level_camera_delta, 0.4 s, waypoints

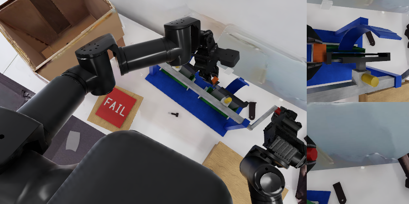R 450 686 100, 46 67 59, -41 74 -53, 20. L 239 765 252, 43 81 -39, -61 -5 -79, 30. Camera 966, 0 98 20, 100 0 0

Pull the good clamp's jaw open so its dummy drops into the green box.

R500503499499501501490 L496500504501500501489
